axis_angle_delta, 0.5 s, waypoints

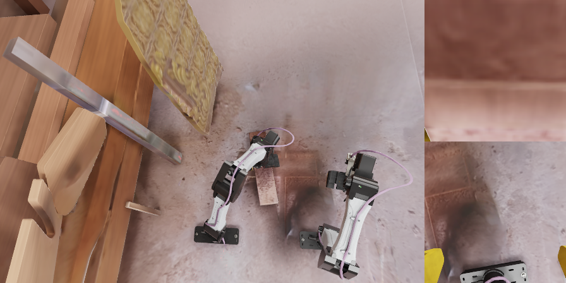R 190 -282 263, 32 -5 -95, -17 -99 -1, 94. L 326 28 17, -2 1 -100, 16 -99 -1, 94. Camera -120 0 1420, 37 18 -91, 7 -98 -17

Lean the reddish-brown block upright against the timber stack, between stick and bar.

right gripper: 9.4
left position: 0.3 -0.1 0.4; rotation: -0.32 -0.94 -0.07 0.4; gripper: 4.1
